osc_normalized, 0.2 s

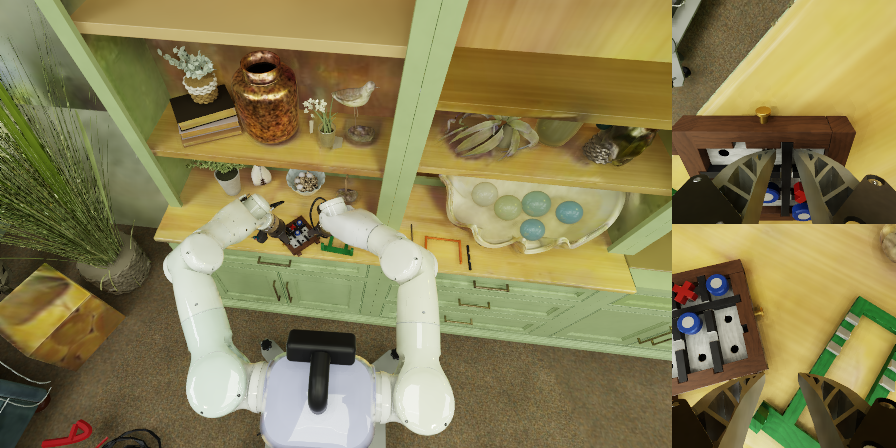R 604 55 65, 37 19 -91, 46 -89 0, 24. L 591 203 28, 23 -25 -94, 74 68 1, 13. Camera -100 -33 1222, 54 3 -84, 7 -100 1

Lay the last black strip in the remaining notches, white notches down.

[0.000, 0.000, 0.000, 0.000, 0.000, 0.000, 0.37, 0.003, 0.004, 0.005, -0.001, -0.001, 0.004, 0.44]
